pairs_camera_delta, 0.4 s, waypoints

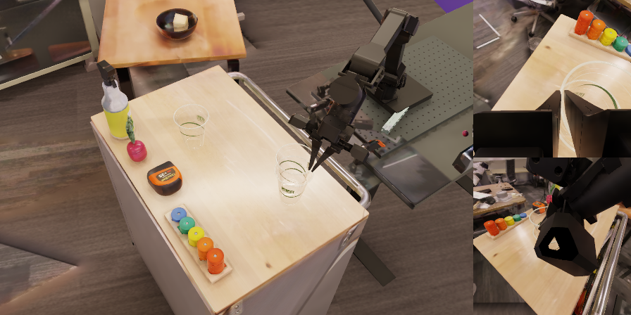R 173 20 988, -45 88 17, -85 -48 22, 3. Camera 920, 0 -65 -76

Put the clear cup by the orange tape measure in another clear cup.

position x=-1 y=+8 z=+9 rotation rx=+0.1 ry=+0.2 rz=-0.2 grip=-1
